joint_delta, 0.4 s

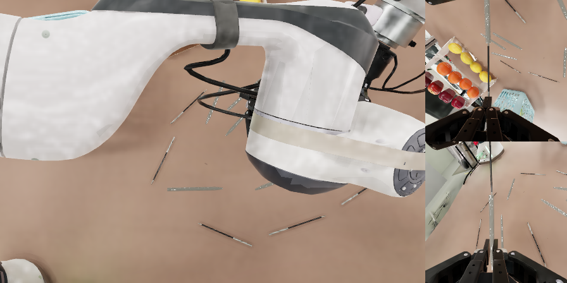R joints 15 26 16 -112 43 111 -99, 366 -108 146, -59 49 -65, 81 37 -46, 8. L joints -50 30 -30 -93 55 85 9, 349 37 259, 58 50 -64, -82 35 -46, 2. Camera 7 -2 851, 39 14 -91, 8 -99 -12

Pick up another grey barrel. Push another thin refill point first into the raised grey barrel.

R497499500497499501495492 L500500501501499500501499
